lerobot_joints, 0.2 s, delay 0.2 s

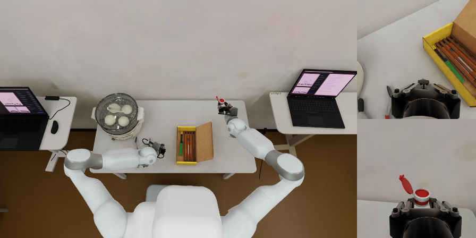R joints 35 37 -94 83 109 -2 18, 750 -291 250, 83 13 -54, 15 -99 -1, 38. L joints -20 -44 88 -110 -100 19 -43, 478 100 108, 54 -22 -82, -49 -86 -10, 0. Camera 58 -16 1413, 43 1 -90, 3 -100 0
{"right_j1.pos": 35.3, "right_j2.pos": 37.3, "right_j3.pos": -94.0, "right_j4.pos": 83.1, "right_j5.pos": 108.8, "right_j6.pos": -2.3, "right_j7.pos": 18.0, "right_grip.pos": 42, "left_j1.pos": -19.7, "left_j2.pos": -43.9, "left_j3.pos": 87.6, "left_j4.pos": -110.3, "left_j5.pos": -100.0, "left_j6.pos": 19.4, "left_j7.pos": -42.6, "left_grip.pos": 0}

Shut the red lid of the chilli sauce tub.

{"right_j1.pos": 38.2, "right_j2.pos": 36.3, "right_j3.pos": -93.5, "right_j4.pos": 90.7, "right_j5.pos": 108.9, "right_j6.pos": -3.1, "right_j7.pos": 23.3, "right_grip.pos": 31, "left_j1.pos": -24.2, "left_j2.pos": -36.7, "left_j3.pos": 91.4, "left_j4.pos": -109.3, "left_j5.pos": -90.0, "left_j6.pos": 24.0, "left_j7.pos": -24.9, "left_grip.pos": 0}
